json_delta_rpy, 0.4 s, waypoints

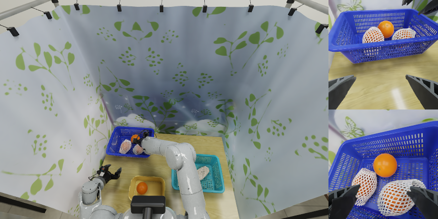R 543 148 153, 53 45 -72, 11 -88 -46, 78. L 356 306 119, 79 -22 -58, -26 -97 1, 79. Camera -47 -69 1170, 68 2 -74, 2 -100 -1

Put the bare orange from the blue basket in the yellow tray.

{"right": {"position": {"x": 77.1, "y": 54.5, "z": -94.1}, "rotation": {"roll": -6.0, "pitch": -5.8, "yaw": 9.2}, "grip": 1.00}}
